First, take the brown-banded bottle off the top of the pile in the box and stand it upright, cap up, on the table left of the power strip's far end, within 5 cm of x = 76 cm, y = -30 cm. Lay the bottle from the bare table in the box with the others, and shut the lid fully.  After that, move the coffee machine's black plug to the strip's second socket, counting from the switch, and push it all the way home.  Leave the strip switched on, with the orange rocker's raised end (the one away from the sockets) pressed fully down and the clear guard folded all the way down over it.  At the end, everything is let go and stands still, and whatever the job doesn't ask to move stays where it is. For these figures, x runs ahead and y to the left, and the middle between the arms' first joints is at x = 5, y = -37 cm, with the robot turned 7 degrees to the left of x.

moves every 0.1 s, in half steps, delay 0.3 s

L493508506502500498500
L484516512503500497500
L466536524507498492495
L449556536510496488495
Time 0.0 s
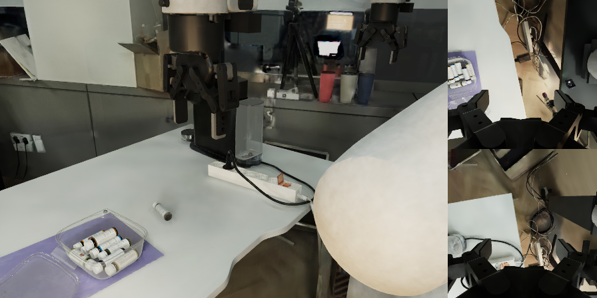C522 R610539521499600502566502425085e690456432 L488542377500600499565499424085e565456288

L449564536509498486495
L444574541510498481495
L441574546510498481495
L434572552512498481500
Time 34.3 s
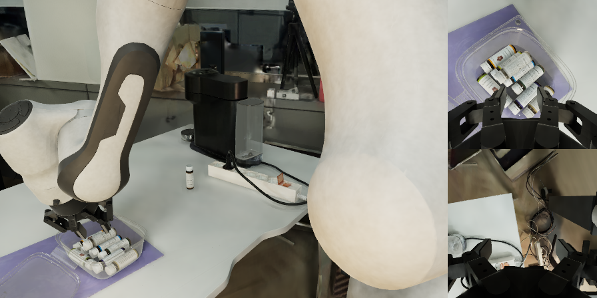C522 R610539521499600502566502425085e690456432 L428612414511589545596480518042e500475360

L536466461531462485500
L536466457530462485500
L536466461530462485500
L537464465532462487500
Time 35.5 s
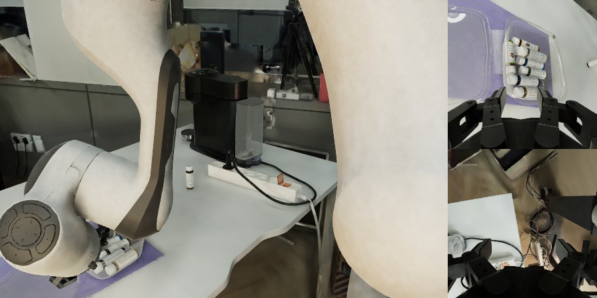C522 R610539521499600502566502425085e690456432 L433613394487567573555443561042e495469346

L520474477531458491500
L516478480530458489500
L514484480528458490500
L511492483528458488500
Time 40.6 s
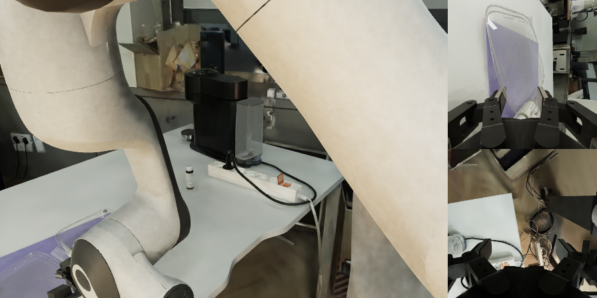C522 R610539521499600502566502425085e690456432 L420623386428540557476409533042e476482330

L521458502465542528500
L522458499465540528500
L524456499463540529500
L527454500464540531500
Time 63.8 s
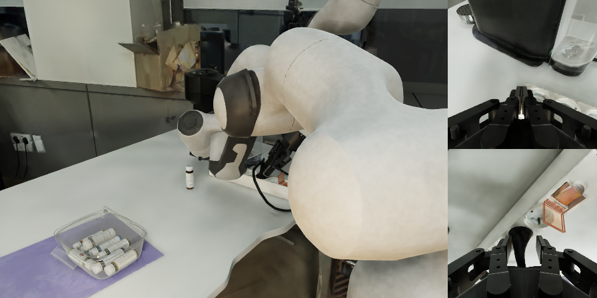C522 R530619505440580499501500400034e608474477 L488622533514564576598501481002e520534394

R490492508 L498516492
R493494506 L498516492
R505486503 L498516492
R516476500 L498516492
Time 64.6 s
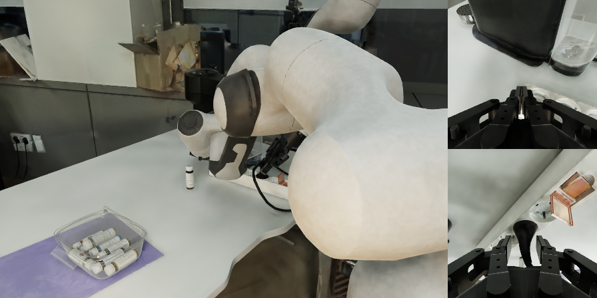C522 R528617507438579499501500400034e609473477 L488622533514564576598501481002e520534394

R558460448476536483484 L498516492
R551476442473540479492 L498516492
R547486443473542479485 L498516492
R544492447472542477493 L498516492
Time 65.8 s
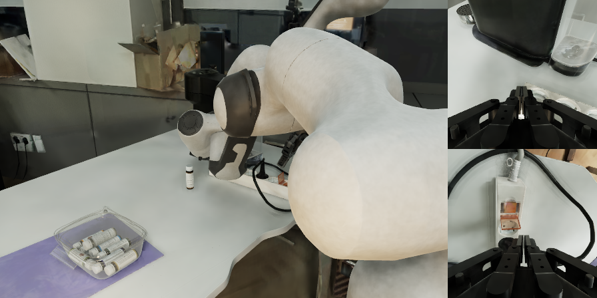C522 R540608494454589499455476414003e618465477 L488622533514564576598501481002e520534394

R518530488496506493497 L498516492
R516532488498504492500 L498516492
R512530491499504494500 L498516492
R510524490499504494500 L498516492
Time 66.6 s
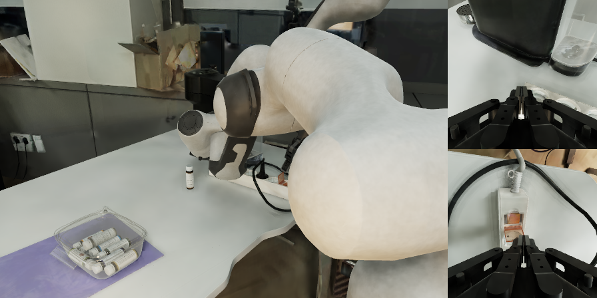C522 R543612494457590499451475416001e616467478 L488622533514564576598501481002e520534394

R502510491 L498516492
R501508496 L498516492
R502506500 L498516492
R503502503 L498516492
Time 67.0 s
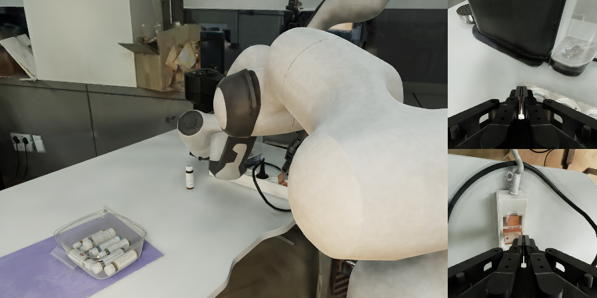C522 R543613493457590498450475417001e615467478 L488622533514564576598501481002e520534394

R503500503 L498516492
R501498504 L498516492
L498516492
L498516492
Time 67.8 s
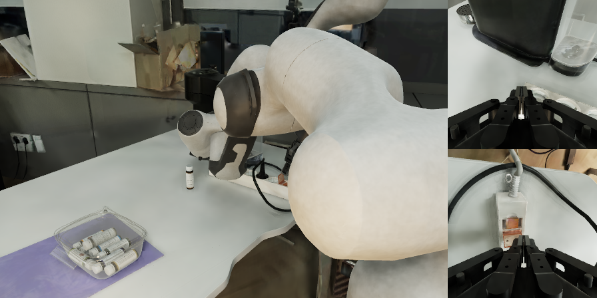C522 R543614493458591499449476418001e614468478 L488622533514564576598501481002e520534394

R505526503 L498516492
R504534501 L498516492
R500532498 L498516492
R495528497 L498516492
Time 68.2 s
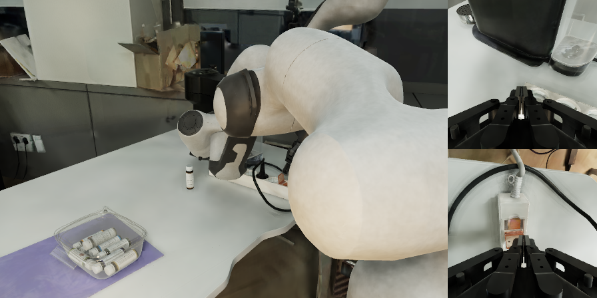C522 R544614493459591500449477417001e614468477 L488622533514564576598501481002e520534394

R493522495 L498516492
R491518496 L498516492
R491518496 L498516492
R491522496 L498516492
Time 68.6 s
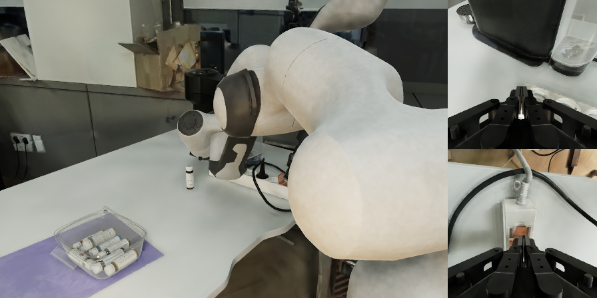C522 R545619494460591500448477417001e611470476 L488622533514564576598501481002e520534394

R493526497 L498516492
R493530497 L498516492
R493524497 L498516492
R493522497 L498516492
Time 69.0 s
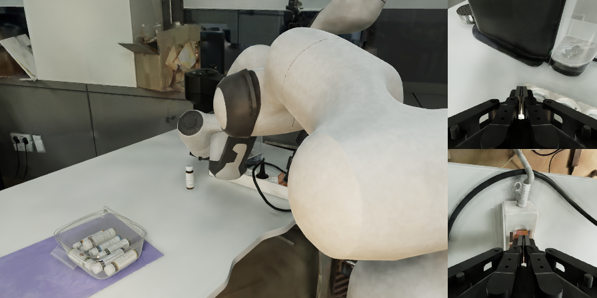C522 R545621494459591500449477417001e610472476 L488622533514564576598501481002e520534394

R493522497 L498516492
R493522497 L498516492
R493522497 L498516492
R493522497 L498516492
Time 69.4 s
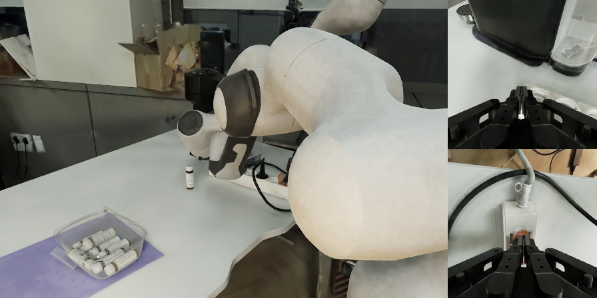C522 R545622494459591501448478417001e609472475 L488622533514564576598501481002e520534394

R493510497 L498516492
R495496497 L498516492
R496470499 L498516492
R496444499 L498516492
R498432498 L498516492
R498426500 L498516492
R504440499 L498516492
R511458495 L498516492
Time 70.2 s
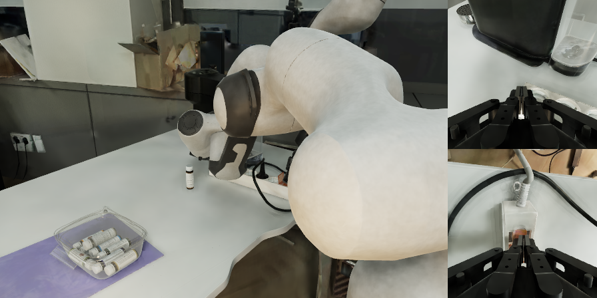C522 R545620494460592500449478417001e610471476 L488622533514564576598501481002e520534394

R517474492 L498516492
R519484492 L498516492
R517486492 L498516492
R515484493 L498516492
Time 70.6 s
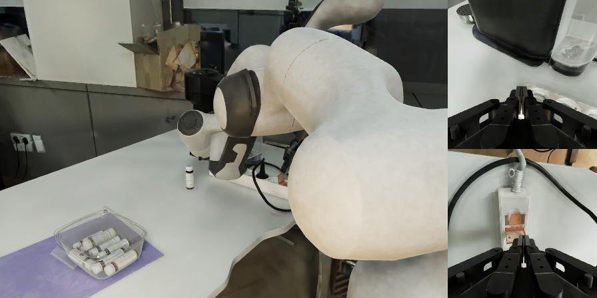C522 R542614495458591500448477418001e614468478 L488622533514564576598501481002e520534394

R511482494 L498516492
R507484496 L498516492
R502488500 L498516492
R500496500 L498516492
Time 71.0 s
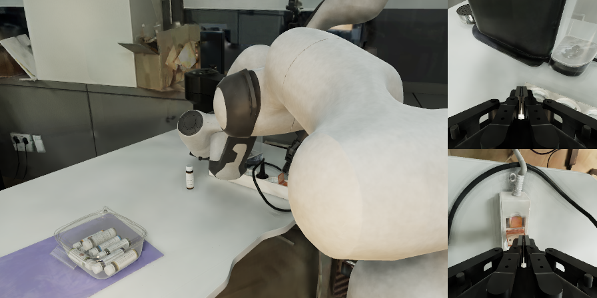C522 R544613494459591500449477417001e615468478 L488622533514564576598501481002e520534394

L498516492
R496506499 L498516492
R496506501 L498516492
R496506501 L498516492
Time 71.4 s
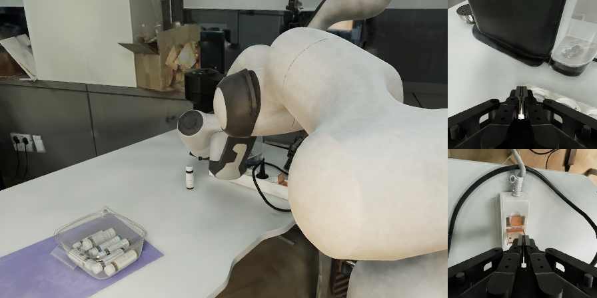C522 R545611494458591499449476417001e617466477 L488622533514564576598501481002e520534394

R496506501 L498516492
R498506500 L498516492
R498506502 L498516492
R498506502 L498516492
R498506502 L498516492
R490506508 L498516492
R481504515 L498516492
R464504524 L498516492
R448502534 L498516492
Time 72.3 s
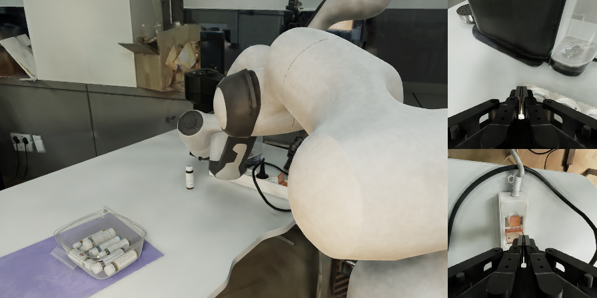C522 R545611493458591499449475417001e617466478 L488622533514564576598501481002e520534394

R443508537 L498516492
R441516540 L498516492
R457534528 L498516492
R472550514 L498516492
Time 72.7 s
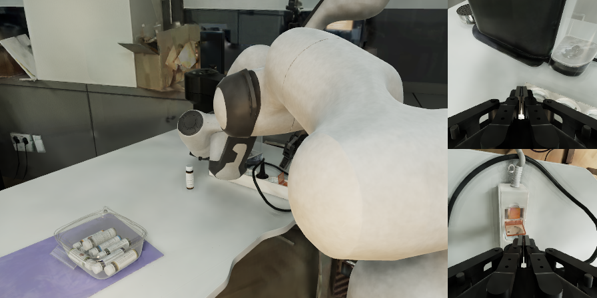C522 R541610496457590498451475417001e617467481 L488622533514564576598501481002e520534394

R486552503 L498516492
R489548496 L498516492
R489528494 L498516492
R487512497 L498516492
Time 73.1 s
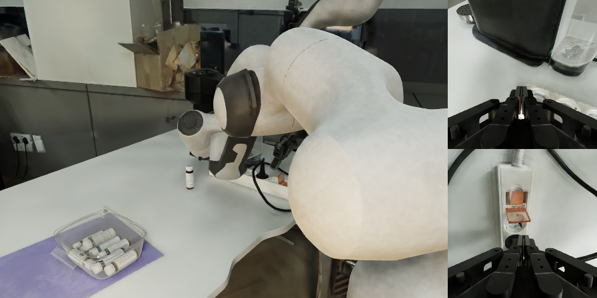C522 R536614500457590498449474418001e614472486 L488622533514564576598501481002e520534394

R493500497 L498516492
R499492496 L498516492
R508490492 L498516492
R515484486 L498516492
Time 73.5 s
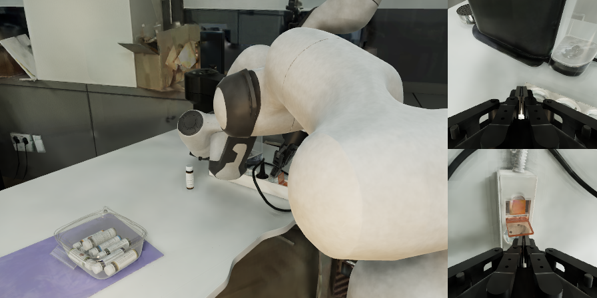C522 R536619499459591498449475418001e610474484 L488622533514564576598501481002e520534394

R523482483 L498516492
R528478477 L498516492
R531478475 L498516492
R533480474 L498516492
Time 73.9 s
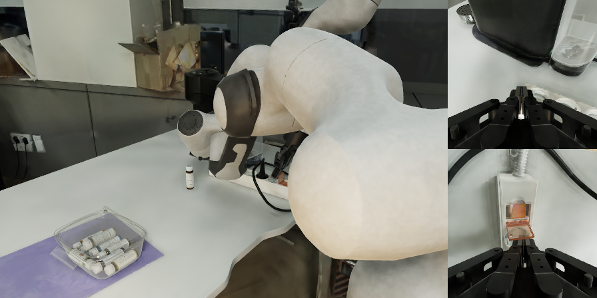C522 R537620498459591498448475418001e609474482 L488622533514564576598501481002e520534394

R530484477 L498516492
R532492477 L498516492
R526496480 L498516492
R519498484 L498516492
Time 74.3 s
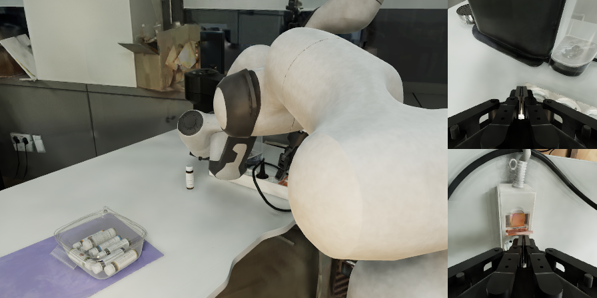C522 R540620496459591498448475418001e609473479 L488622533514564576598501481002e520534394

R514500489 L498516492
R513506487 L498516492
R514518489 L498516492
R514528489 L498516492
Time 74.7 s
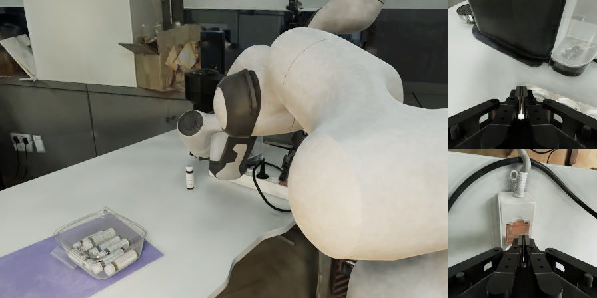C522 R542621495459591499448475418001e609472476 L488622533514564576598501481002e520534394

R512536489 L498516492
R512544489 L498516492
R512544489 L498516492
R512544489 L498516492
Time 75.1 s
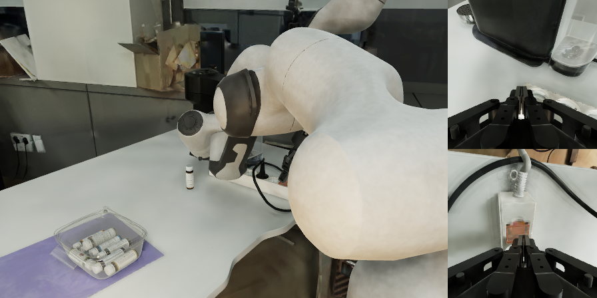C522 R542621495458591500448476418001e609472474 L488622533514564576598501481002e520534394

R512544489 L498516492
R512544489 L498516492
R512544489 L498516492
R512544489 L498516492
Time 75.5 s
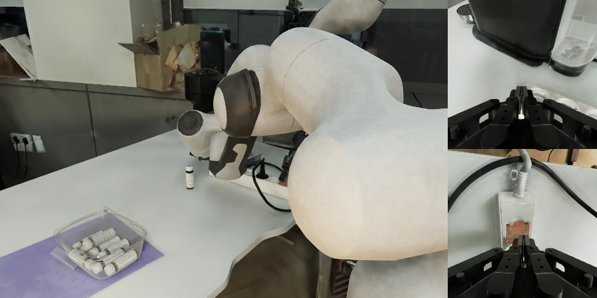C522 R542621495457590500448476418001e609472473 L488622533514564576598501481002e520534394

R512534489 L498506492
R512524489 L498496492
R512504489 L498484492
R514484489 L498470492
R516462488498498498514 L498454492
R520440489500498498506 L498440492
R534416497500500500538 L494416483500500498531
R544398505502500500527 L490396474500500498531
R556392512502500502540 L486382462500502498540
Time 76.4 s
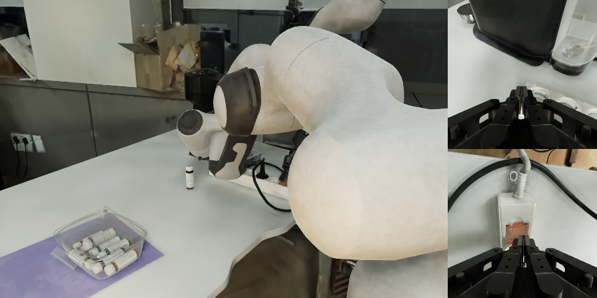C522 R542620494458591499449475418007e610471475 L487622532514564576598501481002e520532394

R565392514502500502540 L481376453500504498540
R562412511504500501540 L485390452500504498540
R555430508504500501540 L494408456500504498540
R541454501504500499529 L505436466500506498536
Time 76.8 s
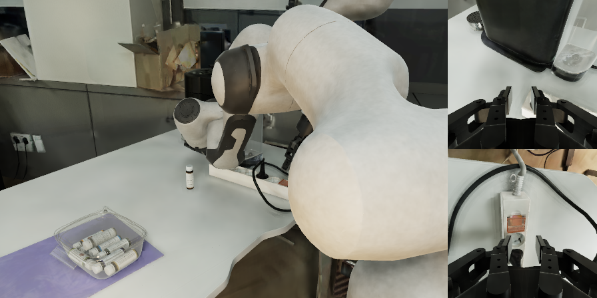C522 R546609495458591497449474418038e619464476 L484612531512564576599501483032e519523393

R526472496504500499518 L515458476500506498524
R515482495502500500506 L517470484502506498513
R511488495 L516472490502506498500
R508488500 L515470493504506499500
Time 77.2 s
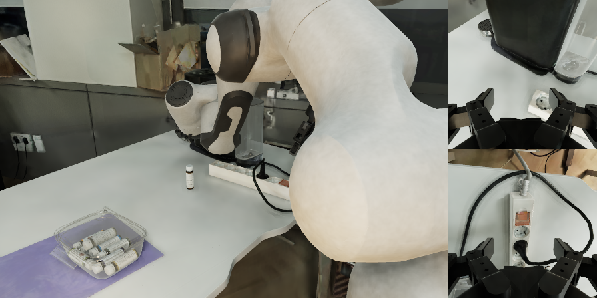C522 R551601497458591499449475418081e629458475 L480603526512565575599501484078e518511391

R508486500 L513466495504506499500
R506486501 L511466495504504499500
R506488501 L509474496
R504490501 L507486496
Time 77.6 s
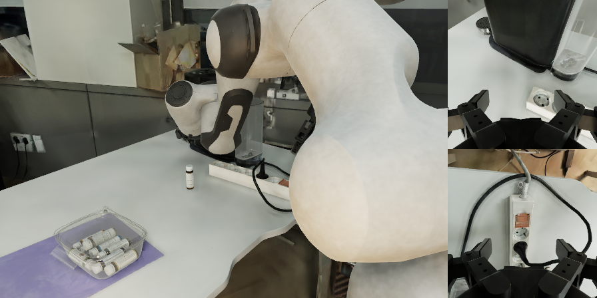C522 R552601496459591498449475418085e630457474 L481603525513565575599500483085e518509391

R502496500 L503498497
L502506500
L498508502
L499506504
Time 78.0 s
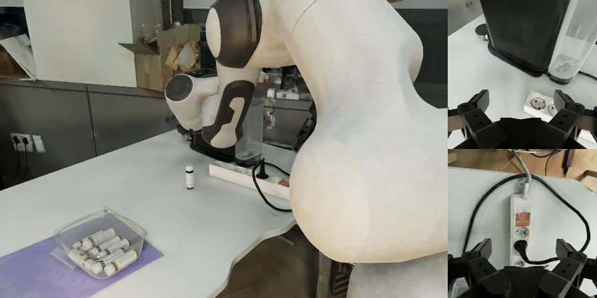C522 R553599496458591499449476418085e631456473 L483598525514564575598500481085e518506390

L497502507
L497502507
L497502507
L497502507
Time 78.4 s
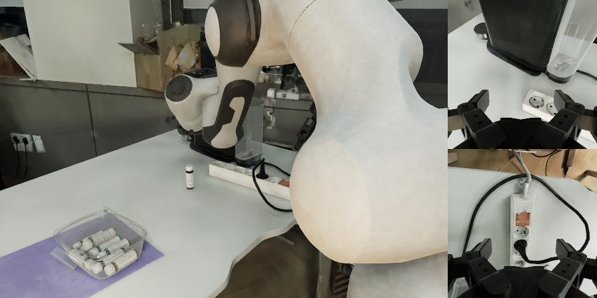C522 R553598496458591499449476417085e632456472 L483599524515564575598500481085e517505389

L497502507
L497502507
L497502507
L497502507
L497502507
L497504505
L498504502
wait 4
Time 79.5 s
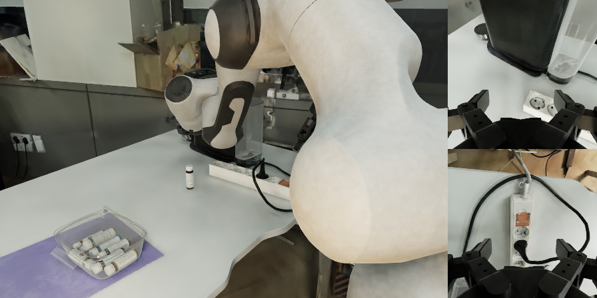C522 R553599496458591499449476417085e632456473 L483599525514564575598500481085e517506390

R497498503
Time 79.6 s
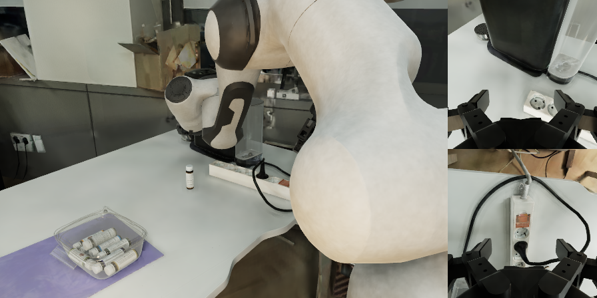C522 R554599496458591499449476418085e631456473 L483599525514564575598500481085e517506390

done
